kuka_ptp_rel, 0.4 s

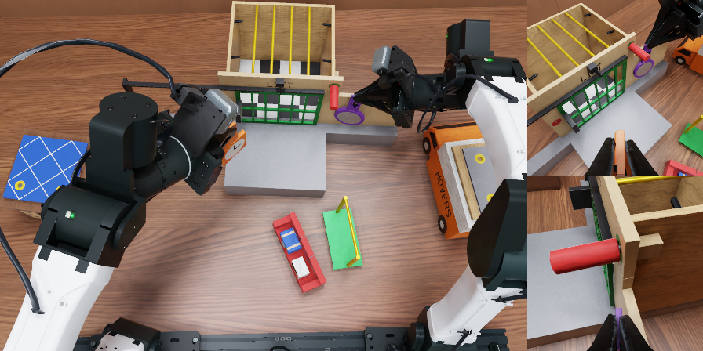R joints -5 110 89 -53 -58 -70, 422 -148 188, 23 82 -52, 96 -27 0, 4. L joints -20 65 70 -39 21 15, 297 79 322, 60 -60 -53, -72 -70 -2, 4. Camera 32 31 893, 33 0 -94, -2 -100 0

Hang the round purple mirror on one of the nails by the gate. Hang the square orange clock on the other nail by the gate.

R: PTP_REL {A1 0.02, A2 -0.61, A3 -0.88, A4 1.19, A5 0.23, A6 0.64}
R: GRIP(22.3)
L: PTP_REL {A1 -11.07, A2 3.46, A3 -2.58, A4 7.79, A5 -9.46, A6 -6.37}
L: GRIP(0.0)
